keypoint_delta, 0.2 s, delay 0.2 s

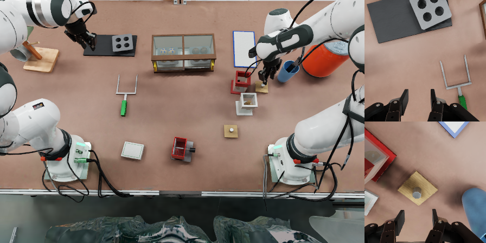R 433 949 586, 20 94 -28, 79 1 61, 50. L -434 793 666, 0 100 0, 97 0 -26, 41. Camera 1034, -1 93 36, 100 1 0

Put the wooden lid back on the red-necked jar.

R496509497505501503497500499 L500500500496500501504500498
